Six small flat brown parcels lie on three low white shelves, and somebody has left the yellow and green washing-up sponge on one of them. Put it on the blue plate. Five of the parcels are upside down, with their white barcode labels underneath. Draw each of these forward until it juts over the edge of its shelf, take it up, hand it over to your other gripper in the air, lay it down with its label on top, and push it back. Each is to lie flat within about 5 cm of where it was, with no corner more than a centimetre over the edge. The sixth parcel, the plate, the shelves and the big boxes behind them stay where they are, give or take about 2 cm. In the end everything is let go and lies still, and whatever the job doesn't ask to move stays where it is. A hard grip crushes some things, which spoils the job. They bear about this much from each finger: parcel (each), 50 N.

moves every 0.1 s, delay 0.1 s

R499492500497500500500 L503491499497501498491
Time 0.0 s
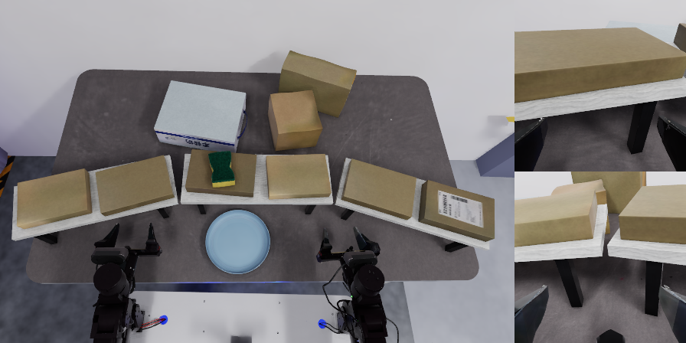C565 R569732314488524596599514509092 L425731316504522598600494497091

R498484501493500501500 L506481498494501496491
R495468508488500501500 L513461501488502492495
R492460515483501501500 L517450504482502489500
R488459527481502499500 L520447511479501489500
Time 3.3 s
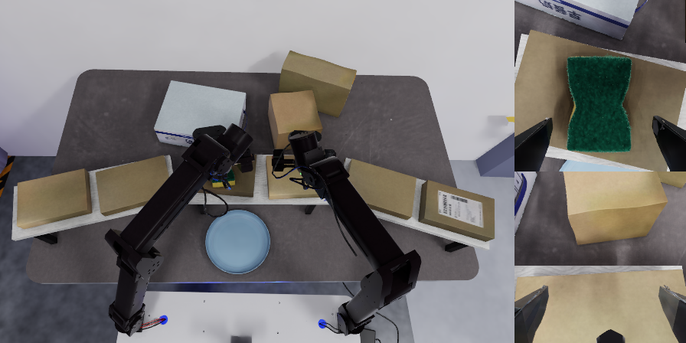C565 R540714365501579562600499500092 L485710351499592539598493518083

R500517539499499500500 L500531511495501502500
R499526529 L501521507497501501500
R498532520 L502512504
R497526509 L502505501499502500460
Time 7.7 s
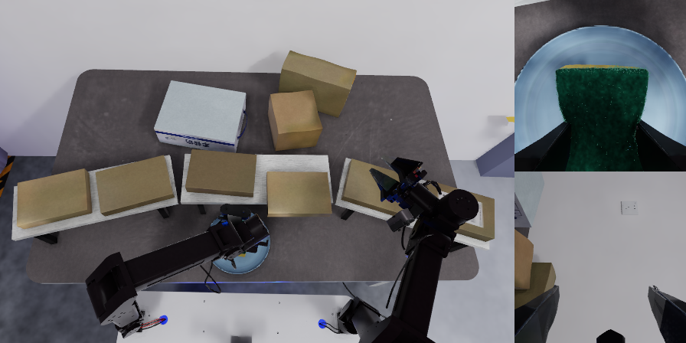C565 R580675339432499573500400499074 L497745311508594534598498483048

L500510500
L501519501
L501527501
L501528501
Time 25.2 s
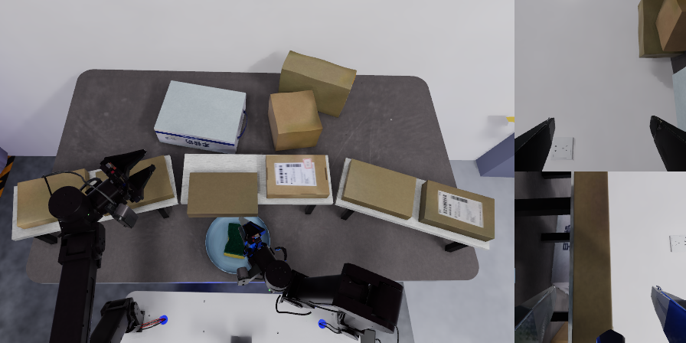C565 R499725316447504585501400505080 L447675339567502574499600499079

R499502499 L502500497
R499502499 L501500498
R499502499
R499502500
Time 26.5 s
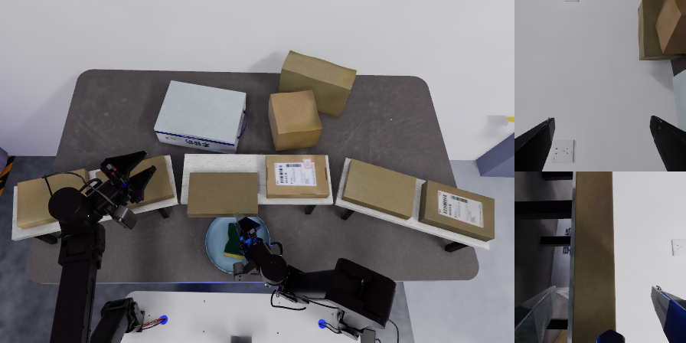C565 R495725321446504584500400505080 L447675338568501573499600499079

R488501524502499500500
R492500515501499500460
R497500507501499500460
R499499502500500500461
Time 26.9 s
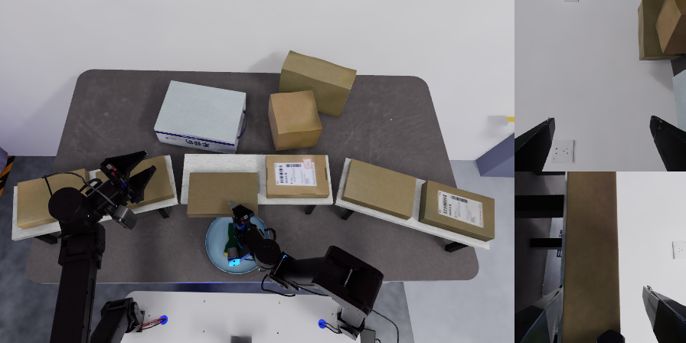C565 R492726329445503584500400503055 L447675338568501573499600499079

R500498502500500500480
R501486501500500501490
R502476501500500502491
R506458500493498512491
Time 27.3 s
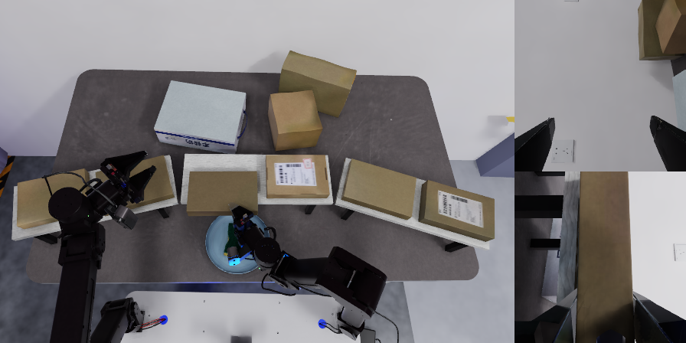C565 R492724329445504583499400504035 L447675338568501573499600499079

R511448500486495522491
R513449498475490536490
R513458497465487544490
R511468495458486547490
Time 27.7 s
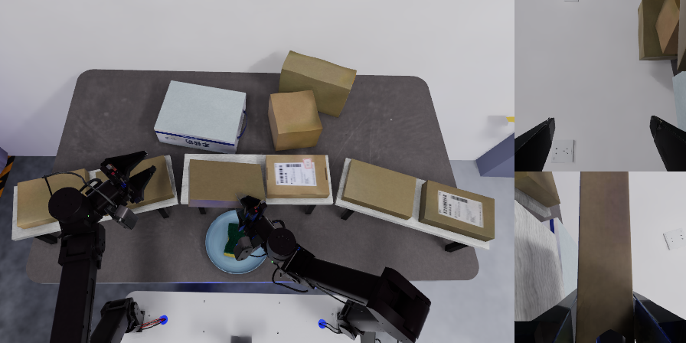C565 R496705329438502578529407525035 L447675338568501573499600499079

R510472493455486547490
R510478491452486546490 L503502499500502500500
R510480491450486545490 L506503499500503500500
R510482490448487543490 L525509491500511500500
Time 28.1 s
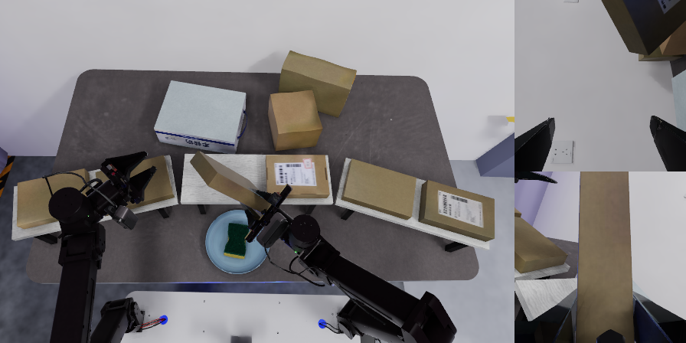C565 R500697327425503566560463571035 L447675338569502573499600499079

R511483489446487541490 L541514483500519501500
R512485489445488538490 L554520472500527501500
R511487488444488536490 L558522464501531500500
R512489489442489534490 L553521460501530500500
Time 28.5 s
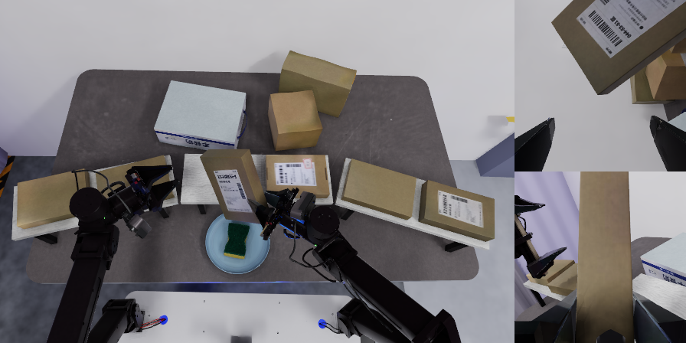C565 R505692323415503552548546575035 L464682330586503552498600498079

R513490489441489532490 L545518459502528500500
R513492489445489528490 L528511472502518500500
R512494490449490524490 L515505484502510500500
R508495492466493516490 L506500494501504500500
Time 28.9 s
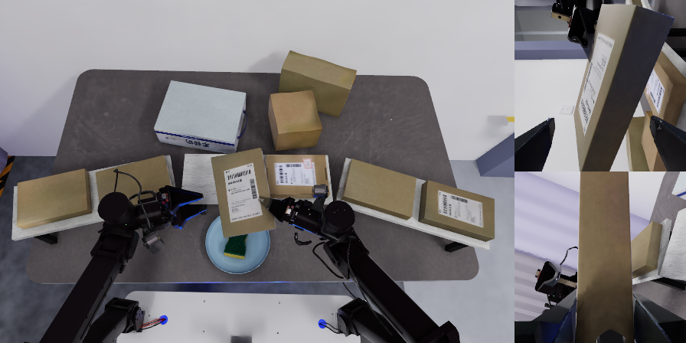C565 R510691320408503539513596523035 L478689317597503523497600499079

R504495495482496509490 L502500498
R502494498494498504490
R501494499
R501494500
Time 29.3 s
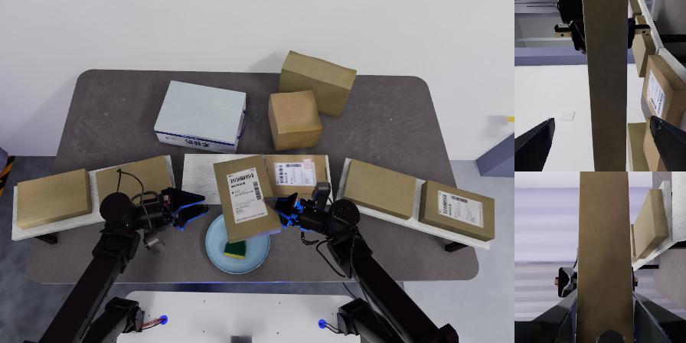C565 R511691318406503533502600498035 L479689316598503521497600500079

R501494500
R501494500
R501494500
R500495501
R500496501
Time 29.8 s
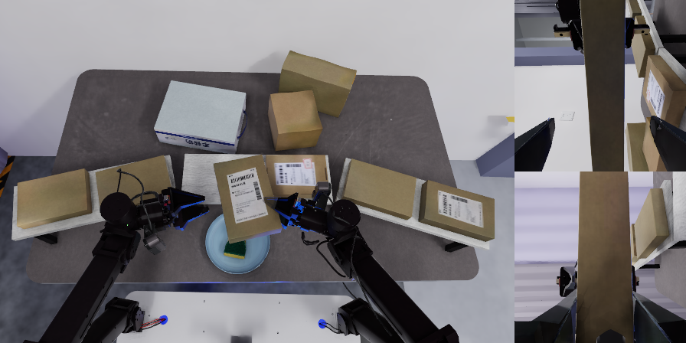C565 R511690318406502533502600498035 L479689316598503521497600499079

R500497500
hold
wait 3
L506500501
L511500502
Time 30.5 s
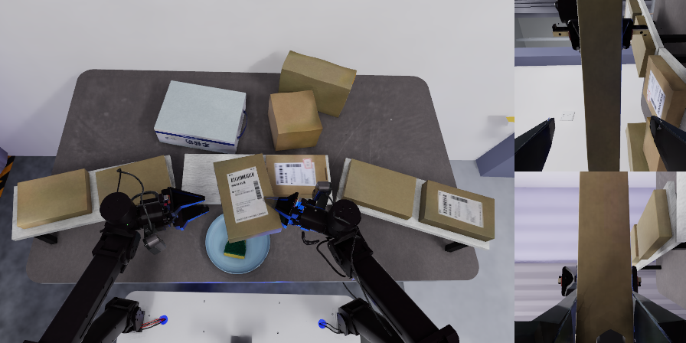C565 R511689318406501533501600499035 L480689316598503520497600499079

L520500506
L528499508500498499500
L529499509500497499500
L527498509500497499500
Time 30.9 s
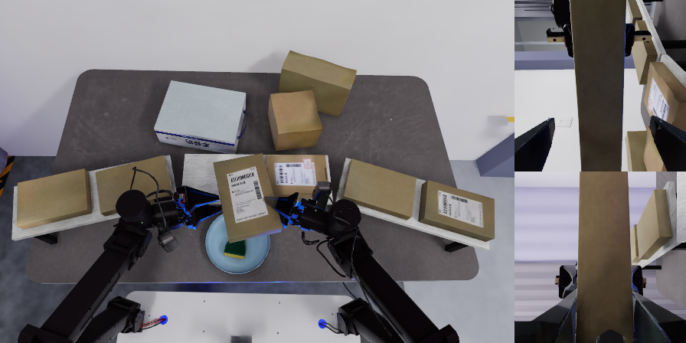C565 R511689318406501533501600499035 L489689317598503519497600499079

L517498507500497499460
L509498505500498499460
L503498503500498499461
L501498502500499500480
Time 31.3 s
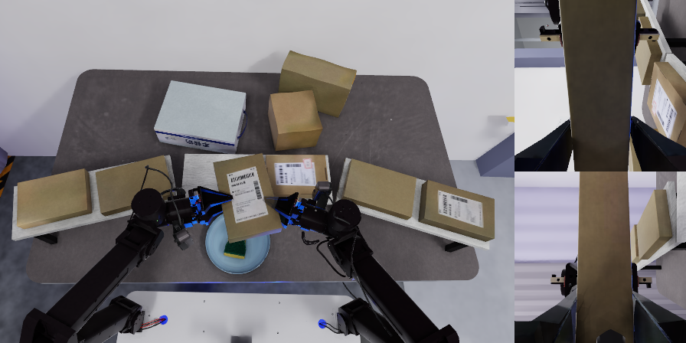C565 R511689318406501533501600500035 L495689319598503521498600499041

L500500501500499500490
L499501501499499500491
R502501500500500500540 L499501501499499500491
R505501499500500500540 L499501501499499500491
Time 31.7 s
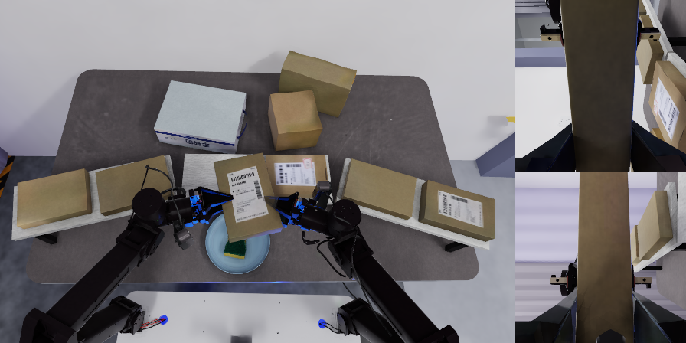C565 R512689318406501534501600500041 L495689319598503521497600499035

R519502493499500500532 L502500506499495500490
R531505488498499499512 L506499511499491499490
R538507496499504496517 L509502521497481500490
R540508506500508494515 L511503529496474500490
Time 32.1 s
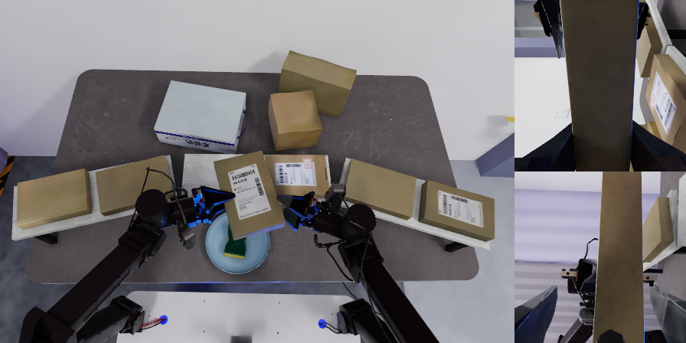C565 R521687317407499536501600504081 L497690321596504529497600496035

R542511529503518486508 L507505531496469501490
R543512547505525480500 L502505530496467501490
R550517553505529473500 L497505524497467501490
R557522550503530468500 L493505520498467500490
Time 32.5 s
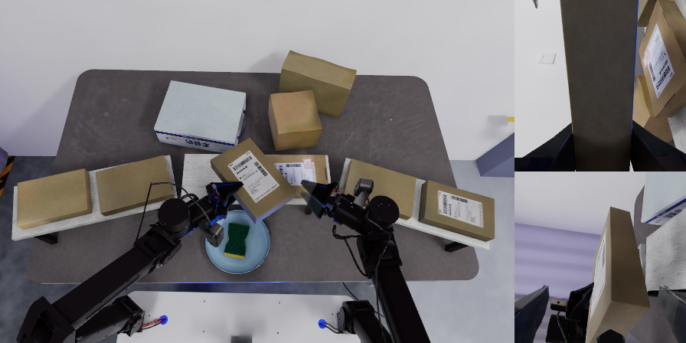C565 R537688329420511559520598509092 L500694331578510561496599489035

R563527540500527463500 L488505514500467500490
R568529532497524460500 L484504510501467500490
R571532520491519458500 L480504503502467500490
R573533511487516457500 L477507498503466500490
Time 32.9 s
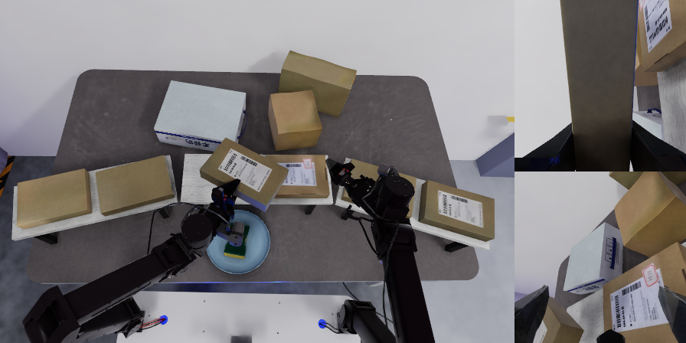C565 R561694345457538582563578497092 L497699335547515587496599485035

R573534500482512457500 L475514493504467499490
R573535493478509457500 L472523489504468499490
R565537491475505462500 L476522491504477499490
R558540492474502466500 L482518495504484498490
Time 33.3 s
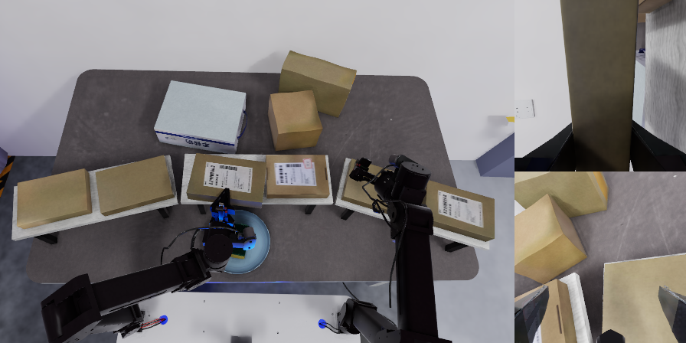C565 R589704348499566575591531473092 L489708332510513599497599488035

R537533495480500478500 L491507498503492496490
R520524498487499488500 L497499499502497497490
R507512499494499496500 L499495500502499497490
R502507497497500499500 L499496500
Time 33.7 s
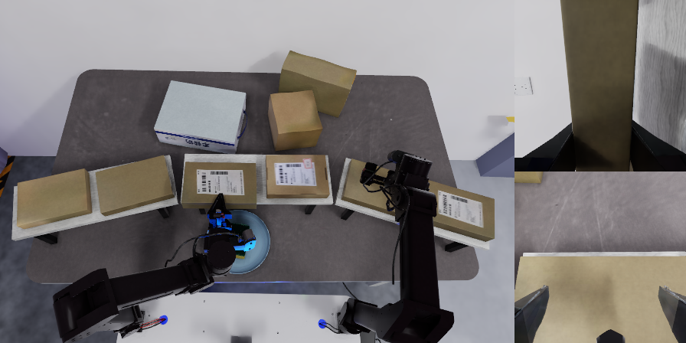C565 R602714348519577561595501470092 L486712331500510599498599490035

R500504497 L499497500
R500505497 L500498500
R500505497 L500498500
R500505497
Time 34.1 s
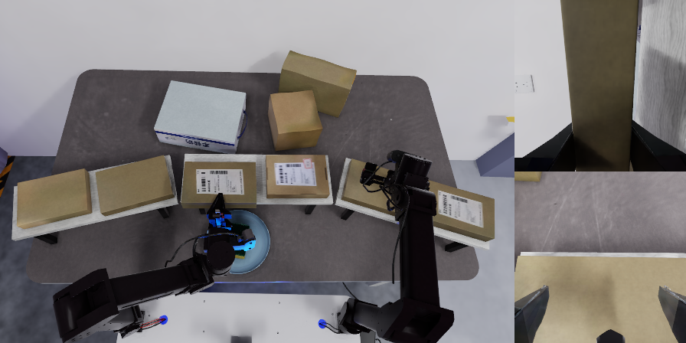C565 R603714348519577560595500470092 L485711331500509600500600491035

R499505497
R499504497
R500503498
hold
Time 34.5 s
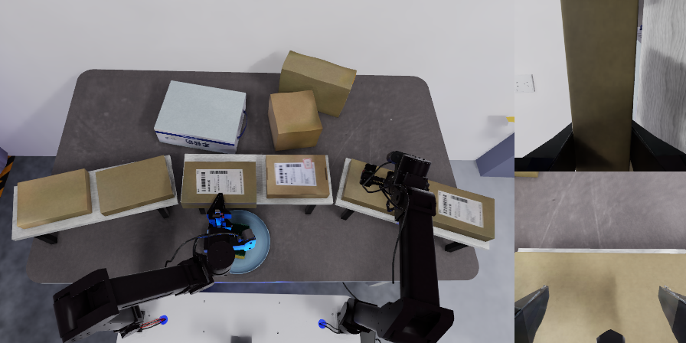C565 R603715347519578559595499470092 L485711331500509600500600491035

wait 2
R502500507 L500506501
R504498514 L501511501
R509498528 L501521501
R512499539 L501527500
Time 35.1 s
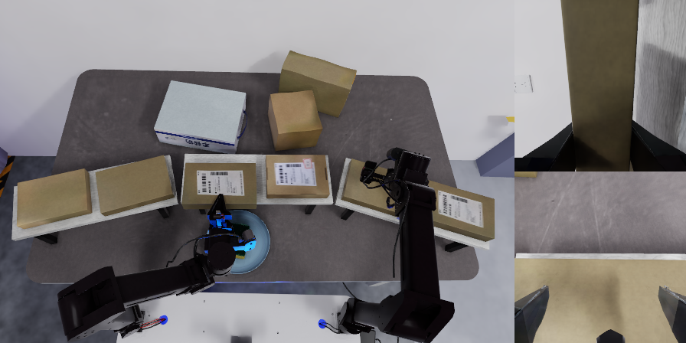C565 R604715351519579558595499470092 L486714331500509600500600491035

R513509542 L501526500
R513515540 L501520500
R509523529 L500511500
R506529519 L500507500
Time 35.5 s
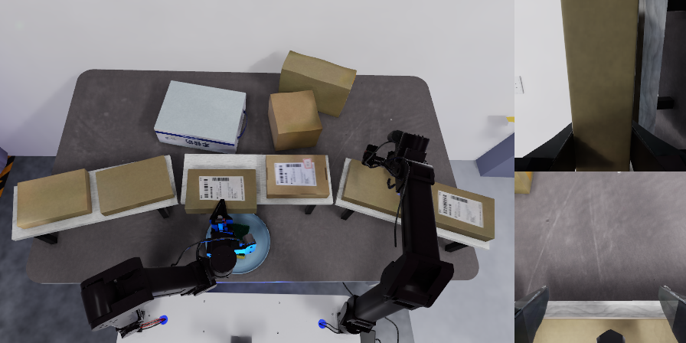C565 R608721365519580557595499469092 L486724331500509600499600491035

R502521508 L500503500501501499540
R500513502 L500502500500501500540
R497502494 L500502500500501500540
R495498487 L500503500499500501527
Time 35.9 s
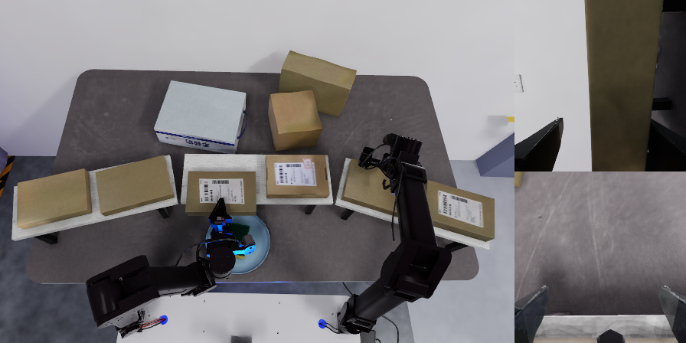C565 R609729367520579558595499469092 L486724331500508600501600492072

R493498478 L501503493498500501513
R492499475 L501503485496500501500
R490500472 L501501475495500500500
R490500471 L499501469494500500500
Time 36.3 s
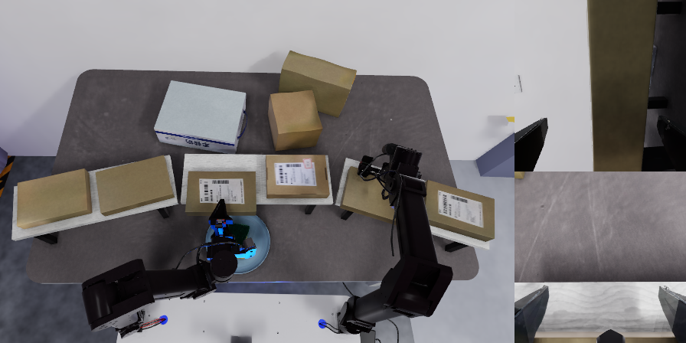C565 R607728358520578559595499469092 L486724327500510599501599490091

R491500474 L497499475494500501500
R492501478 L496497484495499502500
R495502487 L497487496495499501500
R497502494 L497479503495500501500
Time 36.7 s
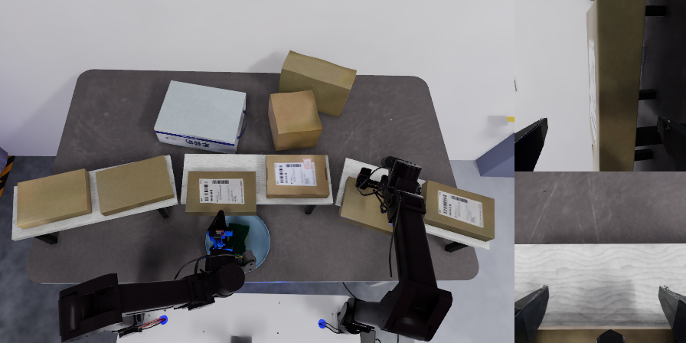C565 R604727349520578560595499469092 L486722319500516599501599484091

R498497499 L497481513495500501500
R499491501 L498488521496501502500
R502476509501496499480 L499496529497501502500
R505465516505492499480 L501498533
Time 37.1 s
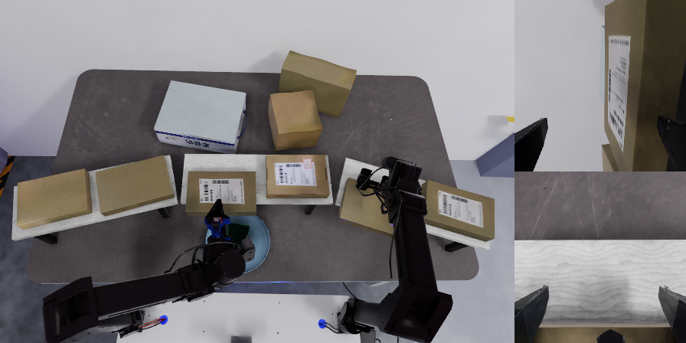C565 R604725349520578559595499469087 L485715325499521598501598479091

R510459523514481494489 L503499534
R514458527520471489500 L503499533
R517451527527465481500 L503499523
R518444523531463474500 L503499514
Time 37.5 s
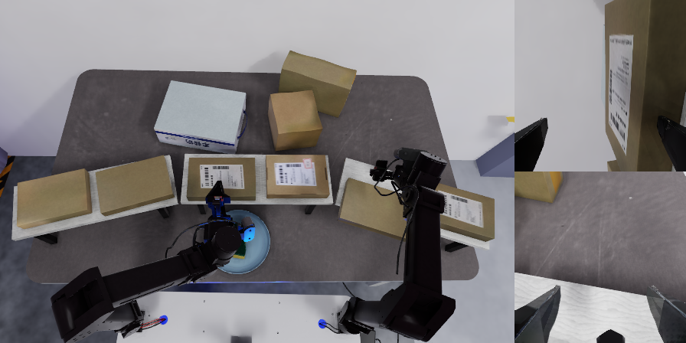C565 R610711357510565575599494491072 L485715337499522598501598478091

R517442513532464467500 L503500500
R515442504532466463500 L503500491
R512444494531469458500 L515500483500504499480
R509447486531471454500 L527502479500507499480
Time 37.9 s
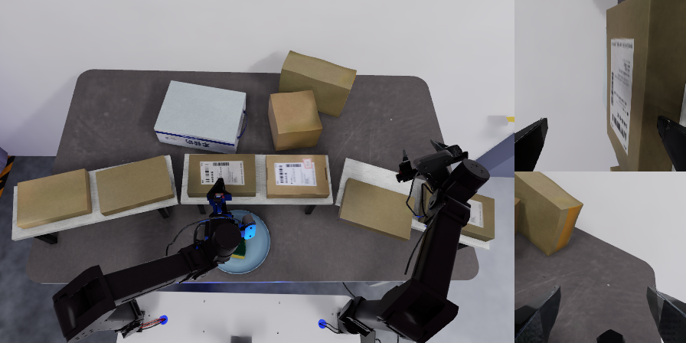C565 R619691361493531595586453521072 L486714337501521598501598479087

R506452477531473450500 L548503485499513499489
R503456471530475448500 L565502493500518498500
R499467469526479451500 L575502494500521497500
R497476468523482455500 L577504491501521498500
